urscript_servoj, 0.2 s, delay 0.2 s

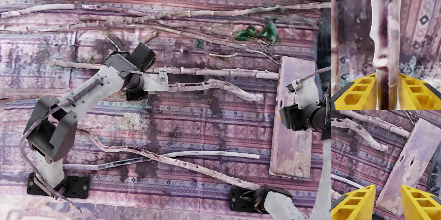R joints -13 72 74 -73 -12 -32, 260 -353 224, 35 13 -93, 36 -93 1, 35. L joints -33 118 87 -52 9 47, 332 80 51, 2 -20 -98, -99 -16 1, 24. Camera 52 -17 1045, 22 2 -98, 8 -100 0
servoj([-0.2222, 1.2606, 1.2900, -1.2766, -0.2047, -0.5594]) # right
rq_move(161) # right
servoj([-0.5825, 2.0510, 1.5175, -0.9134, 0.1622, 0.8145]) # left
rq_move(189) # left

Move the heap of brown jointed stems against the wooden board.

rq_move(160) # right
servoj([-0.5938, 2.1231, 1.6213, -0.9602, 0.1698, 0.8789]) # left
rq_move(255) # left
